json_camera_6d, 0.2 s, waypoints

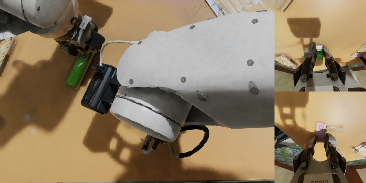R 56 39 717, 11 18 98, 41 -90 12, 27. L -82 -80 777, 23 19 95, 88 38 -29, 19. Camera 714, -22 -23 -95
{"right": {"position": [0.056, 0.039, 0.717], "rotation": [-0.905, -0.388, 0.176, 0.410, -0.905, 0.116], "gripper": 0.027}, "left": {"position": [-0.082, -0.080, 0.777], "rotation": [0.419, -0.904, 0.081, 0.878, 0.380, -0.291], "gripper": 0.019}}

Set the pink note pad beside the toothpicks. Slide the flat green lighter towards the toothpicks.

{"right": {"position": [0.052, 0.058, 0.710], "rotation": [-0.906, -0.383, 0.178, 0.406, -0.906, 0.119], "gripper": 0.012}, "left": {"position": [-0.082, -0.080, 0.778], "rotation": [0.422, -0.903, 0.085, 0.875, 0.381, -0.298], "gripper": 0.005}}
